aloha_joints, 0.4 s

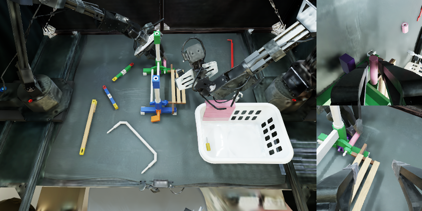R joints 16 12 35 -74 67 125, 88 -90 111, 82 32 -46, 42 -90 12, 46. L joints 36 26 18 -73 33 8, 192 -8 46, -15 -71 -68, 0 -69 72, 12. Camera -399 -5 674, 50 2 -87, 1 -100 -2
[0.632, 0.447, 0.312, -1.274, 0.575, 0.141, 0.20, 0.273, 0.201, 0.617, -1.287, 1.166, 2.190, 0.78]

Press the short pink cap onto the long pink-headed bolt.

[0.632, 0.447, 0.312, -1.274, 0.575, 0.141, 0.13, 0.124, 0.117, 0.643, -1.060, 1.086, 1.898, 0.76]
